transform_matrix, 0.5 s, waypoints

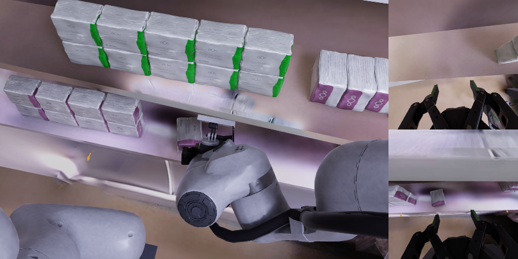R 307 90 203, 70 0 -71, 7 -100 6, 88. L 347 658 404, 48 0 -88, 2 -100 1, 88. Camera -120 53 1046, 49 10 -87, 21 -98 0
right matrix: 0.707 0.071 0.704 0.307 0.096 -0.995 0.004 0.090 0.701 0.065 -0.711 0.203; gripper: 0.088
left matrix: 0.878 0.015 0.478 0.347 0.018 -1.000 -0.001 0.658 0.478 0.010 -0.878 0.404; gripper: 0.088

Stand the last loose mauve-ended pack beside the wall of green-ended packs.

right matrix: 0.733 0.229 0.641 0.356 0.172 -0.974 0.151 0.169 0.658 0.000 -0.753 0.037
